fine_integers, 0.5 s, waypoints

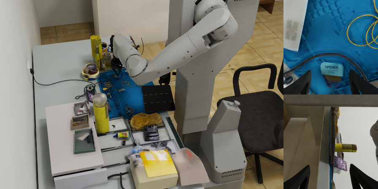R 122 -185 -2, 43 90 0, 0 0 100, 59. L 369 -304 34, -1 0 -100, 41 91 -1, 55. Camera 680 1550 1299, -19 -77 -61, -97 24 0
12165,-18492,-247,4449,19771,19691,5923,36922,-30376,3395,-6614,-30597,65,5470

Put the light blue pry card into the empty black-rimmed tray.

12185,-18503,-243,4443,19772,19689,5922,37252,-30451,3005,-6588,-30675,41,5469
